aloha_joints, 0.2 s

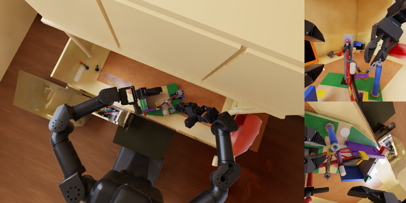R joints -93 -33 111 -53 -29 -46 52, 554 -81 135, 0 69 -73, 61 57 54, 17. L joints -88 54 -99 -92 -6 -13 -7, 595 66 190, 54 -76 -35, -26 25 -93, 46. Camera 413 46 1126, 11 4 -99, 38 -93 0
[-1.533, 0.934, -1.724, -1.611, -0.098, -0.233, -0.122, 0.48, -1.620, -0.578, 1.931, -0.924, -0.498, -0.795, 0.905, 0.18]

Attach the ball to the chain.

[-1.506, 1.003, -1.714, -1.722, -0.037, -0.130, -0.101, 0.48, -1.633, -0.600, 1.928, -0.926, -0.512, -0.810, 0.930, 0.19]
